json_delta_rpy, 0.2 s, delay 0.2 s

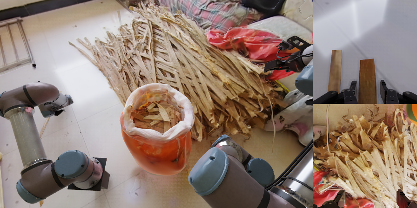R 379 -442 745, 51 1 -86, -4 100 -1, 88. L 633 867 13, 49 -6 -87, -13 -99 0, 43. Camera -150 50 1265, 53 0 -85, 5 -100 2

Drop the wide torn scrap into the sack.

{"left": {"position": {"x": -0.4, "y": -0.2, "z": -0.3}, "grip": 0.04}}
